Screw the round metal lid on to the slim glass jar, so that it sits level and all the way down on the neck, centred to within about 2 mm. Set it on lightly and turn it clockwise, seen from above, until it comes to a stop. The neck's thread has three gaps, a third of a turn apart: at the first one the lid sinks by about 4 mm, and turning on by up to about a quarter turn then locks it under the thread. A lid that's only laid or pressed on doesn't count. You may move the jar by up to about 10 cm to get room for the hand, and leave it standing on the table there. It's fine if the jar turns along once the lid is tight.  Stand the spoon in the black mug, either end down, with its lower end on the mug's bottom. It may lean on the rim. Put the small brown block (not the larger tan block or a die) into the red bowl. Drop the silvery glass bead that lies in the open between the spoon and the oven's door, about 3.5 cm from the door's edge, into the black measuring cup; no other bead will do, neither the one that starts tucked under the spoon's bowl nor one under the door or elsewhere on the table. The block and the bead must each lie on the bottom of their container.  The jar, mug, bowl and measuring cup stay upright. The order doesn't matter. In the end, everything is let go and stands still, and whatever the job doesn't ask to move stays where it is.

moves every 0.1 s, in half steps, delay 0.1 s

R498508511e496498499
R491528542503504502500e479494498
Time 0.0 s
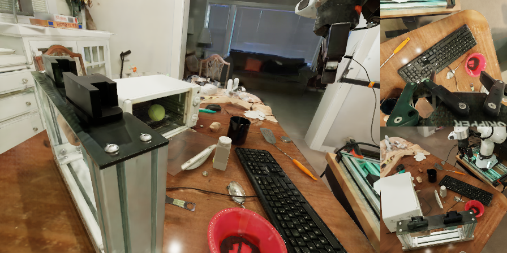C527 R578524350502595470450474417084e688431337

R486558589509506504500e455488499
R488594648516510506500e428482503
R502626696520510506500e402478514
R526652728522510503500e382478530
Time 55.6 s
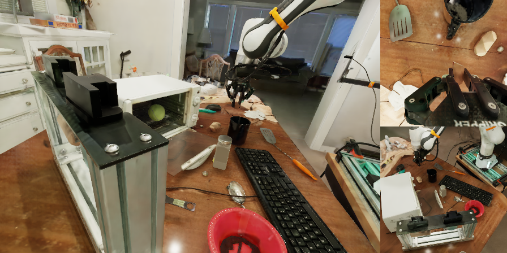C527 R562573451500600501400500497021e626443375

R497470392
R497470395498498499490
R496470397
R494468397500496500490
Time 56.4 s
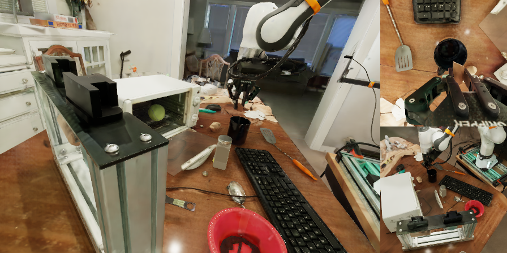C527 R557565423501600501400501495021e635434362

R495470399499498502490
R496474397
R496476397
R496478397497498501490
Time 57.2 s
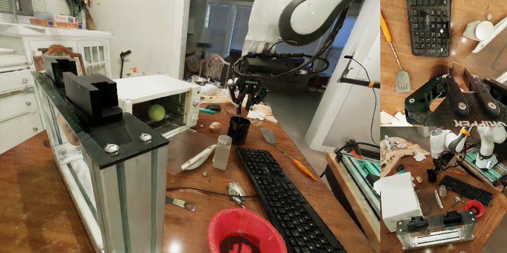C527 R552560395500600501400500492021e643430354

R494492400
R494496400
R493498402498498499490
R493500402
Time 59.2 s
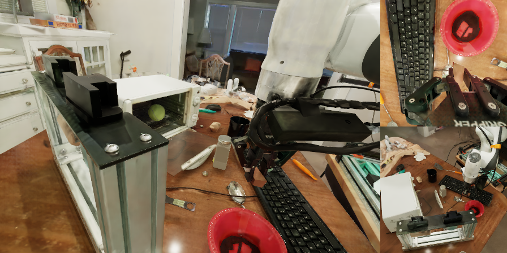C527 R543570325501600502401502487021e635432342

R464538406
R469532431e450524493
R470532437e451524494
R470530447496498502490
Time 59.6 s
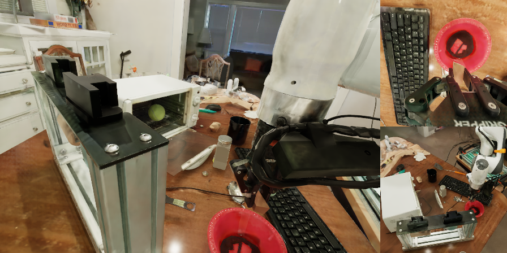C527 R541574313501600502401501486021e629435340

R471528450
R473526458
R477530470
R478532478
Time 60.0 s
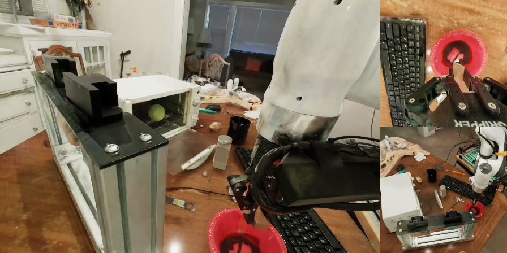C527 R539576307501600501401501485021e625437339

R482532483
R484532485
R484530485
R485530483
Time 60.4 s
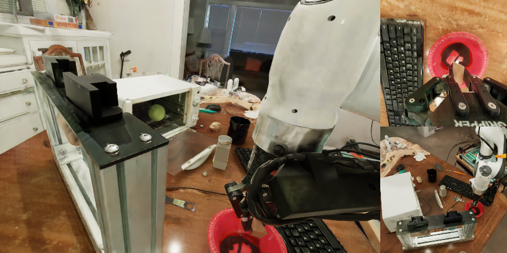C527 R539580306501600501401501485021e622439339

R485530483
R486524486
R486518486
R486512486
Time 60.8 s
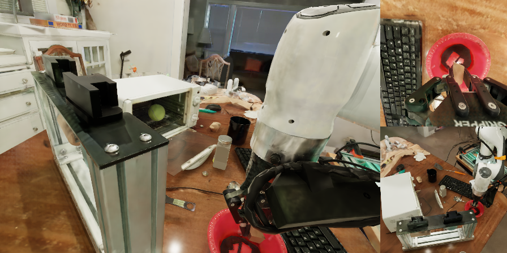C527 R539582306501600501401501485021e620440339

R484510487
R486508488
R489508491
R493508496
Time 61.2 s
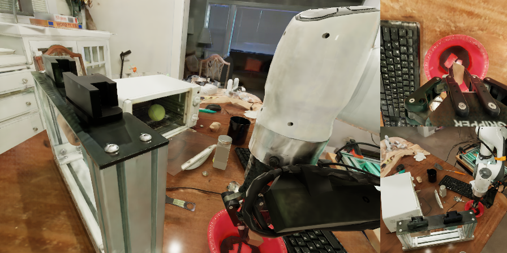C527 R538583304500600500401500485021e619441338

R497506498
hold
hold
hold
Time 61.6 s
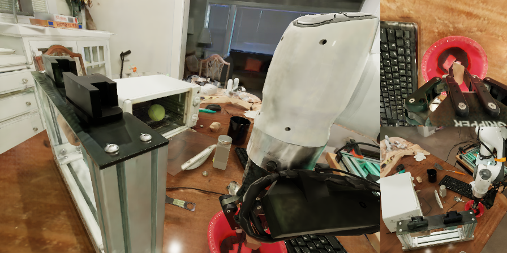C527 R537584304500600500401500485021e618441338

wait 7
R502518501
R502538501
R503556502
R503568502
R503568502
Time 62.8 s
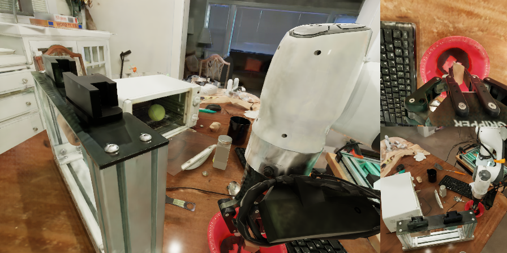C527 R537588304500600500401500486021e616443337

R501562503
R496542502
R494524501
R492512502503498502514
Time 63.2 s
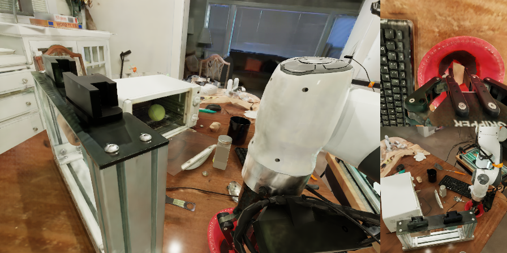C527 R538596304501600499401501486021e612446337

R492504502503498502513
R493504500503498502513
R494504501502498501506
R496478502
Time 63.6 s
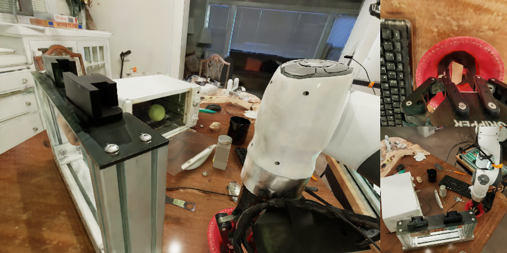C527 R537596304500600500401500485034e611447336

R497450505
R495422518
R500400533
R504402555505498496500
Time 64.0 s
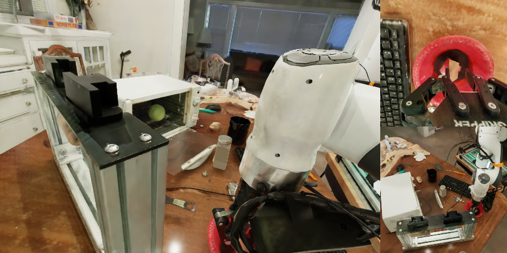C527 R535591304498600500401498486034e613445337

R507412569506496494500
R510430579506494494500
R511446584506492494500
R510460590506492494500
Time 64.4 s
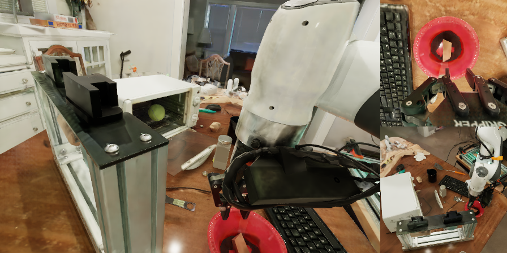C527 R531580313496600504401497486034e620440339

R510466593509492494500
R509474595509490494500
R506478595509490494500
R506486595509490494500
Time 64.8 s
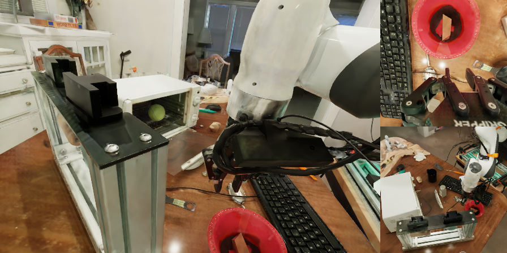C527 R529576326496600507401497484034e622439342

R504492596509490497500
R502500595509490497500
R499508593509490497500
R494516589508490496500
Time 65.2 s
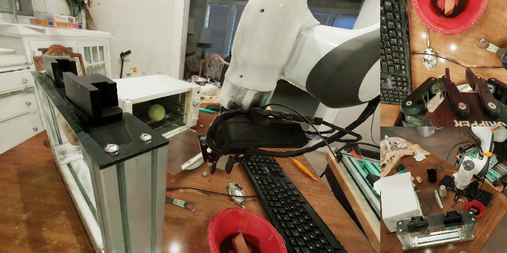C527 R527576340496599512402498482034e622439345

R490522584507490497500
R490520558504490498500
R488526550503490499500
R488530543503492499500
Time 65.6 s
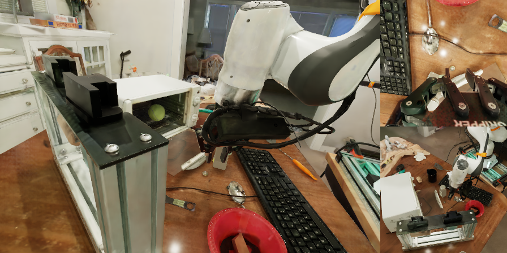C527 R526578351496599516402499480034e620440347

R490530541501492498500
R491526535501492498500
R492526526499492497500
R493526517499494497500
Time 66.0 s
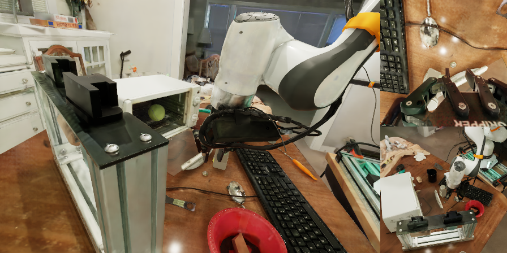C527 R525581356496598518402500479034e618441348

R494524513498494499500
R495524511498494499500
R497524512498494499500
R497524512
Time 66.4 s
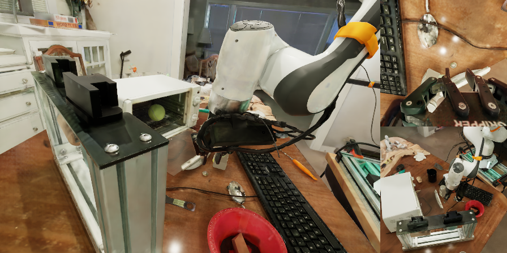C527 R525584357496598518402500479034e615443349

R497522512
R498516511
R499510509
R497506508
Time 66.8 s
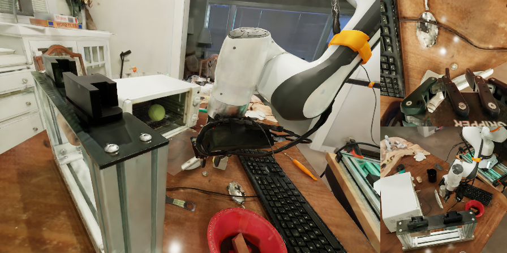C527 R525587358496598518402500478034e614444349

R497504508
R497502508
R500502507
R501502503
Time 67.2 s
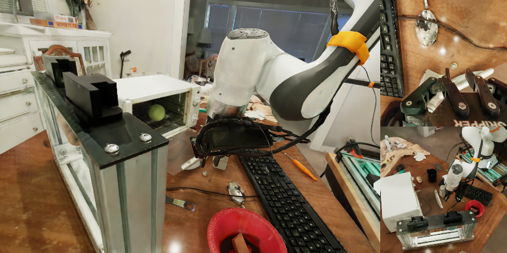C527 R524587359496598518403500478034e613445349

hold
R501502496
R501500496
hold
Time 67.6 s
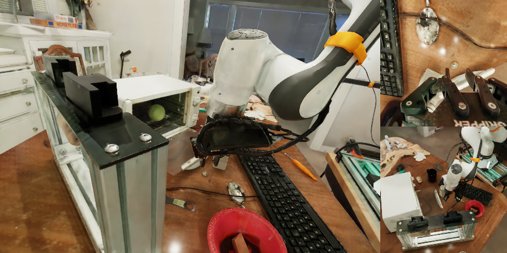C527 R524588359496598517403500476034e613445350

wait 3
R499516504
R497530508
R496538509
R495540511
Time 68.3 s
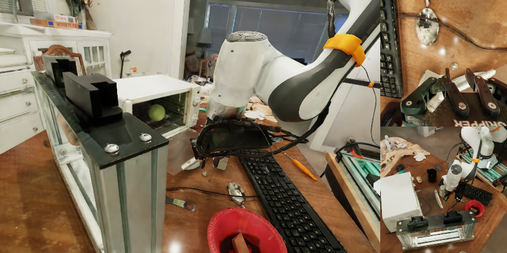C527 R524589359496599517403500476034e612446350

R495536511
R493530510
R494520508
R494518508
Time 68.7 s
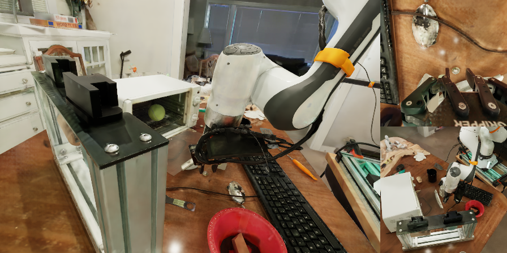C527 R524595360497599516403501476034e609448351

R494516508
R496518509
R496518509
R497514508
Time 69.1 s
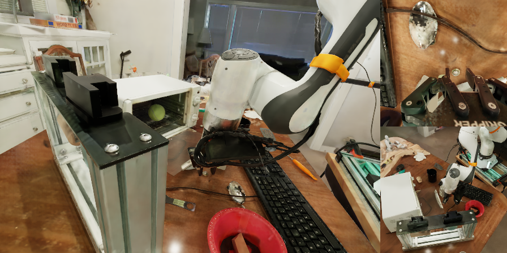C527 R524597360496599516403501475034e608450351

R498508506
R497504505
R497500505
R498500503
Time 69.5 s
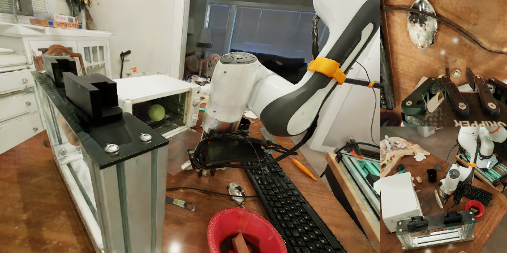C527 R524598360497599516403501475034e607451351

R499500504
hold
hold
hold
